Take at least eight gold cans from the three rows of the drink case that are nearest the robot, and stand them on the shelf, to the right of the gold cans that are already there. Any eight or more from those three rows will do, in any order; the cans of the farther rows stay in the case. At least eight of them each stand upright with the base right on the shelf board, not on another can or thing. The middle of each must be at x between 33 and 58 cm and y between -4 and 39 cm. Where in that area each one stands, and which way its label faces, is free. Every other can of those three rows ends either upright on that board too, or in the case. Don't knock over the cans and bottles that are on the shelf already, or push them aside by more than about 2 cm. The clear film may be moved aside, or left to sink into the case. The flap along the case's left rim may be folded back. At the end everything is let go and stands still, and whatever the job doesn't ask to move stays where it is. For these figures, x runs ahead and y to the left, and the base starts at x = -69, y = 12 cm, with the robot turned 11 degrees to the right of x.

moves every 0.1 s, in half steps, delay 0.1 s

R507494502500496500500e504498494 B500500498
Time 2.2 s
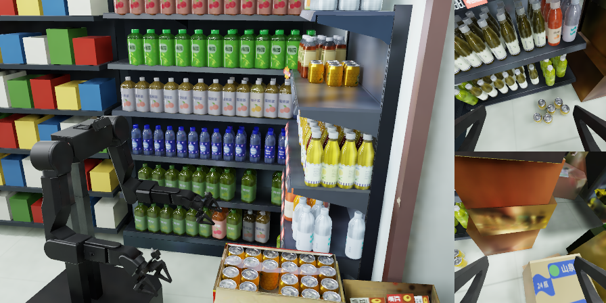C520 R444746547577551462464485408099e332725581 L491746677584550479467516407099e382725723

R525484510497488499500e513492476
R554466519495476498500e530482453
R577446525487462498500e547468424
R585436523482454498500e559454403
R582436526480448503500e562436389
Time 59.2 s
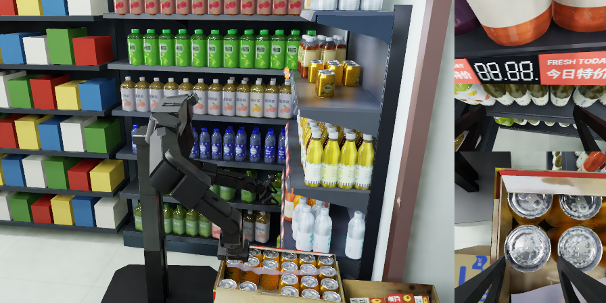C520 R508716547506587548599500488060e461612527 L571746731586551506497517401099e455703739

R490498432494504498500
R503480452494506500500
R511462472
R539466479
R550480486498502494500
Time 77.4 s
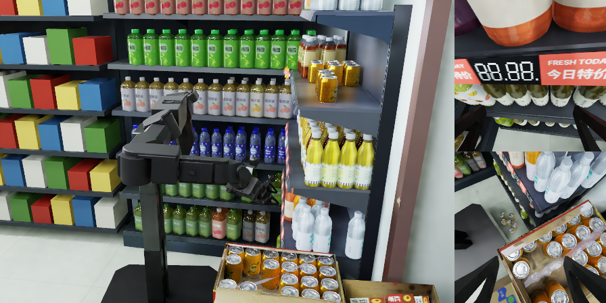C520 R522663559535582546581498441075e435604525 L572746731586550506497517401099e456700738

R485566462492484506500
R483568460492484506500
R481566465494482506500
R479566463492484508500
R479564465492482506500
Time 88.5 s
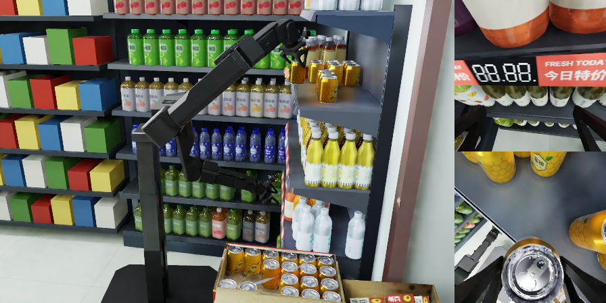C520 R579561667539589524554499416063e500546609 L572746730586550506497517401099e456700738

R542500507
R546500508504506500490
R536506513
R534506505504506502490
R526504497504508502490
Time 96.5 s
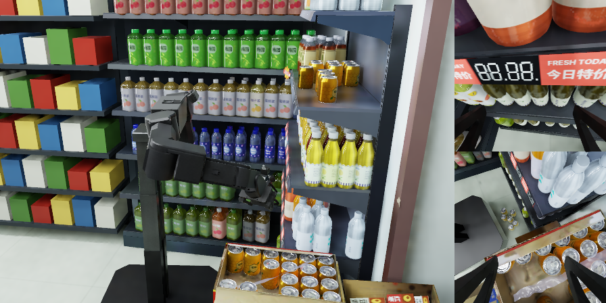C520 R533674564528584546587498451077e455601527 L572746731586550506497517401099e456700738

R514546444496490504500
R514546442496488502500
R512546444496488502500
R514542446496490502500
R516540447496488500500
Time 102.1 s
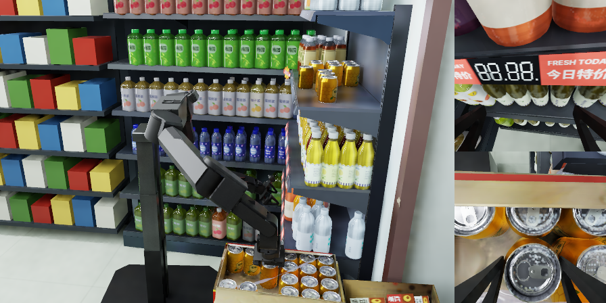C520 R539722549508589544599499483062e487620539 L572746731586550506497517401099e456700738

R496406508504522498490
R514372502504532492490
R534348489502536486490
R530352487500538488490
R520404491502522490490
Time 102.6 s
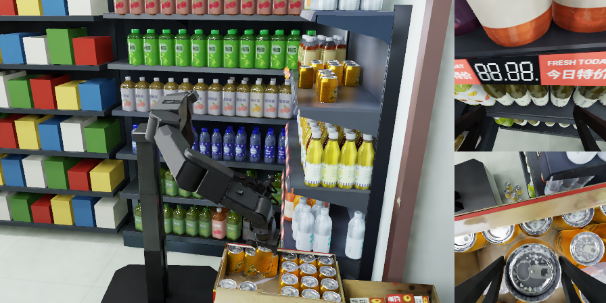C520 R536700552515590542591504458062e475612532 L572746731586550506497517401099e456700738

R516452492502506488490
R514482486498502494490
R514482490498502494490
R514482488498504494490
R514482488498504494490
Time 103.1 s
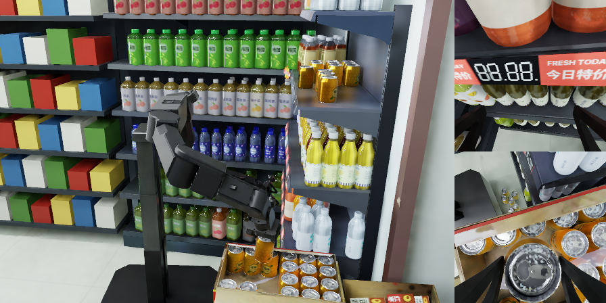C520 R536697552518589542590502457062e470608530 L572746731586550506497517401099e456700738

R512480490
R510484490
R506488490
R502494494
R502496494
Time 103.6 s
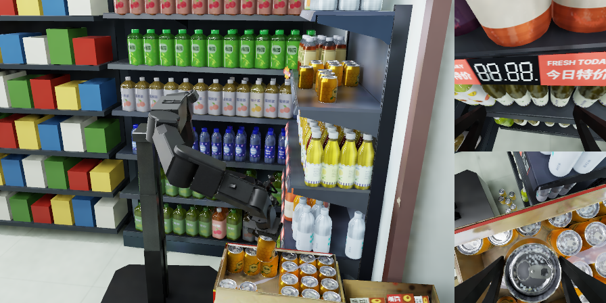C520 R538695551520589541590500456062e468608529 L572746731586550506497517401099e456700738

R502496496
R502496498
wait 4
R495460526502510500490
R492420554504518500490
R483394583508516496490
R479402591506514496490
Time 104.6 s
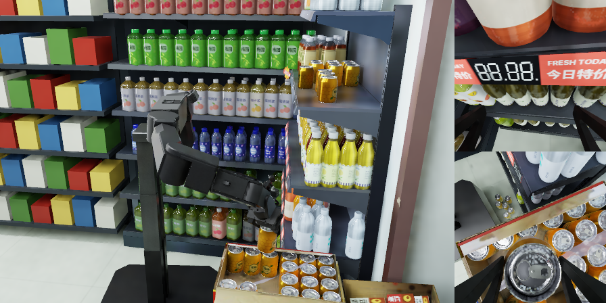C520 R539682555527589538582499442062e461605528 L572746731586550506497517401099e456700738

R473404597506510496490
R475400597506512496490
R479396595506512496490
R479396595506510496490
R483394589504510494490
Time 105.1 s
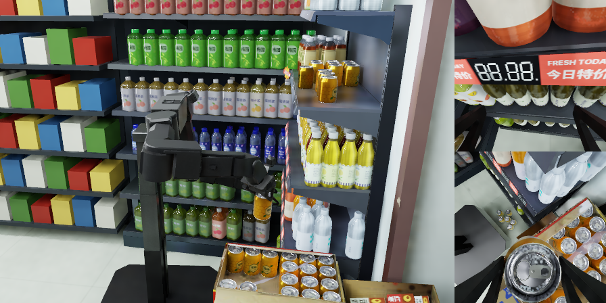C520 R535658573535587534569501427062e449601526 L572746731586550506497517401099e456700738

R485394585504510494490
R486392582502508494490
R490392582500506494490
R497390586
R501390584498492496490
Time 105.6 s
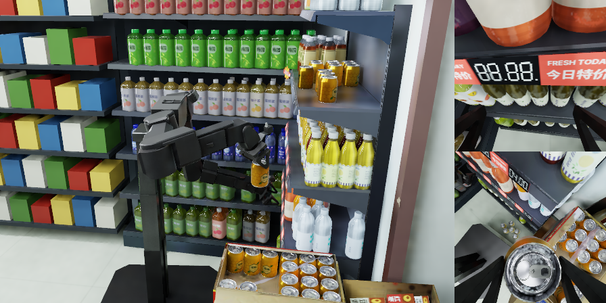C520 R533632587542586530558501418062e449597527 L572746731586550506497517401099e456700738

R506390572498496498490
R508388568500496496490
R512390564500498496490
R514390556
R520386553500500498490
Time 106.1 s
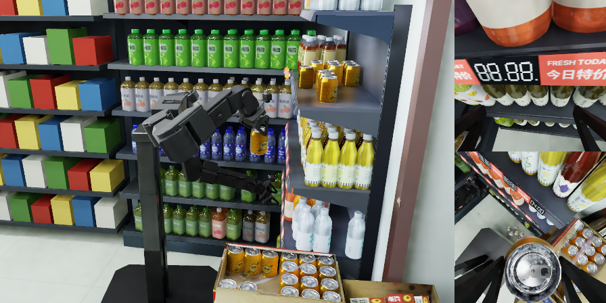C520 R533607601542586530557501418062e461586532 L572746731586550506497517401099e456700738

R522384551500502496490e537410545
R522386553500502496490e528402551
R519388545498506498490
R521396545
R522392549500504500490
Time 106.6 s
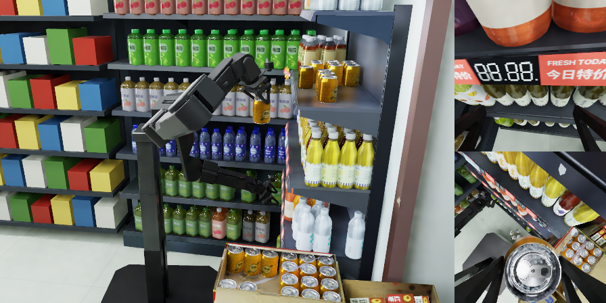C520 R536581612543586528555499417062e468568542 L572746731586550506497517401099e456700738

R532392555502506498490e516406574
R542398563502506498490e515404584
R556430552496508502490
R568460548498504504490
R565476542500502506490
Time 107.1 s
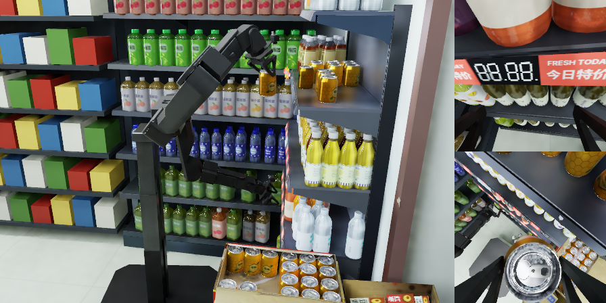C520 R544560626545585527554498416062e474552558 L572746731586550506497517401099e456700738

R571494540500504506490e540466567
R577508542498504506490e542470569
R575514540496504508490
R573506544
R577510542498504504490
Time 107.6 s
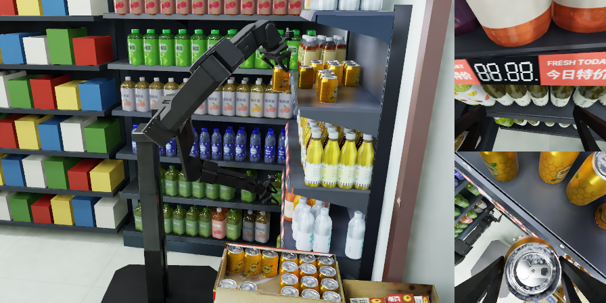C520 R558558635543586526553499415062e483546572 L572746731586550506497517401099e456700738

R577516540496504506490
R577516542498504506490
R577516542498504506490
R573516536498504506490
R551512524
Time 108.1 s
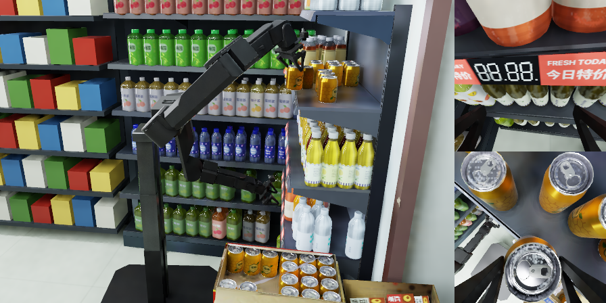C520 R574561645540588524553499415062e493546586 L572746731586550506497517401099e456700738

R543510519
R541510517
R541512521
R535516523
R531516517
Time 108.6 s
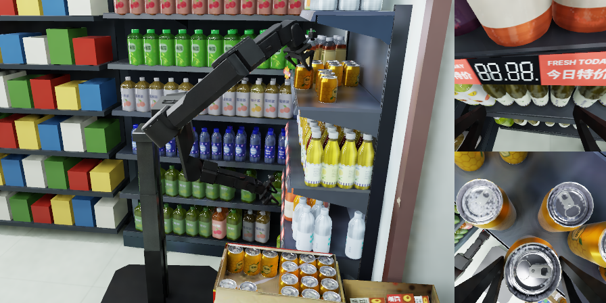C520 R581561649540588525553500415062e499547594 L572746731586550506497517401099e456700738

R524512509
R518518507
R514520508
R514526512
R514526514
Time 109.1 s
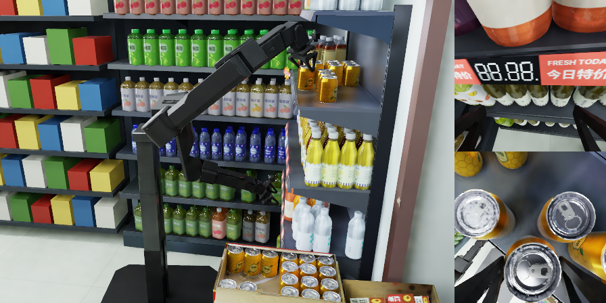C520 R583562649540588525552500415062e501548597 L572746731586550506497517401099e456700738

R514528514
R510524514496500502523
R508518510498500502523
R506514510498500502521
R506516508496500502505
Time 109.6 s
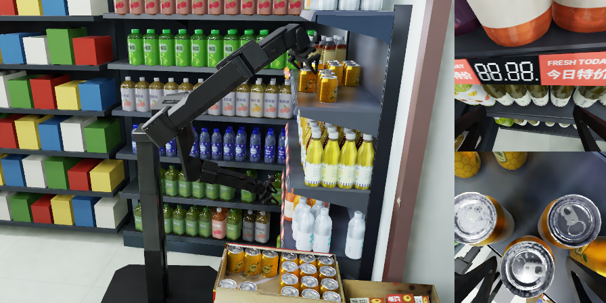C520 R585564650540588526552501415083e502549598 L572746731586550506497517401099e456700738

R506516508
R506516508
R504512508
R504510504
R504508500
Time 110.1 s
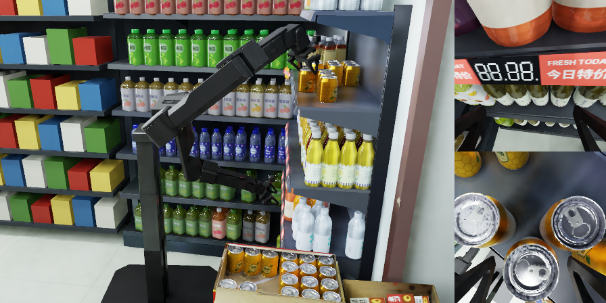C520 R585564651540588524553500415084e502549598 L572746731586550506497517401099e456700738

R502504500
hold
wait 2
R476496485
R449494468
R431492458
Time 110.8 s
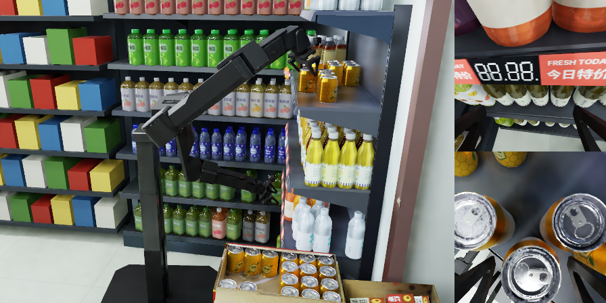C520 R582567650539589523551500414084e500549595 L572746731586550506497517401099e456700738

R426480450504496492500
R425486458506496490500
R421496464504494492500
R419494466504494490500
R417490466506494490500
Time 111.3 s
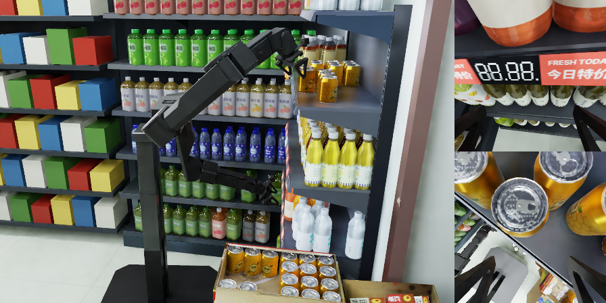C520 R569566639545585526550500413084e490548576 L572746731586550506497517401099e456700738

R419492464506494490500
R423498462506494490500
R421504462506494490500
R423506462504494490500
R427516460504496490500
